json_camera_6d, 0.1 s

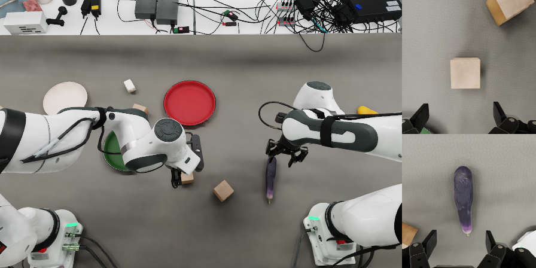R 305 112 960, -11 72 68, 97 22 -8, 72. L -94 133 943, -3 41 91, 16 90 -40, 89. Camera 1053, 2 -39 -92
{"right": {"position": [0.305, 0.112, 0.960], "rotation": [0.211, -0.656, 0.725, 0.971, 0.223, -0.081], "gripper": 0.072}, "left": {"position": [-0.094, 0.133, 0.943], "rotation": [0.986, -0.138, 0.091, 0.163, 0.902, -0.400], "gripper": 0.089}}

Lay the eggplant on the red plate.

{"right": {"position": [0.302, 0.115, 0.960], "rotation": [0.212, -0.655, 0.726, 0.970, 0.229, -0.076], "gripper": 0.072}, "left": {"position": [-0.079, 0.146, 0.963], "rotation": [0.988, -0.129, 0.082, 0.151, 0.907, -0.393], "gripper": 0.089}}
